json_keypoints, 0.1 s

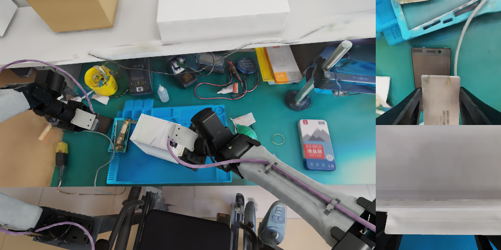R 299 54 105, 7 69 -72, 99 -13 -2, 76. L 351 432 72, 12 -14 -98, -98 12 -14, 42. Camera 141 -45 698, 37 15 -92, 17 -98 -9
{"right": {"points": [290.2, -28.9, 191.6, 251.7, 59.6, 105.7, 346.6, 47.4, 103.9]}, "left": {"points": [337.1, 448.3, 189.8, 320.9, 435.4, 67.6, 381.9, 428.0, 76.1]}}

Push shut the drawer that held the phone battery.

{"right": {"points": [294.3, -36.3, 197.9, 257.8, 53.4, 112.4, 352.5, 40.3, 111.7]}, "left": {"points": [335.6, 450.7, 192.7, 325.8, 437.2, 71.1, 376.0, 430.8, 78.5]}}
